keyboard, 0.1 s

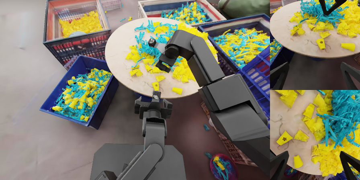R 153 441 419, 1 92 38, 48 -34 81, 99. L 77 487 225, 9 47 88, 100 0 -10, 100. Base. Camera 596, 0 87 49, 100 0 0

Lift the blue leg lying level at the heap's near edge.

R> x1 L> x1 B 5 -1 0.0
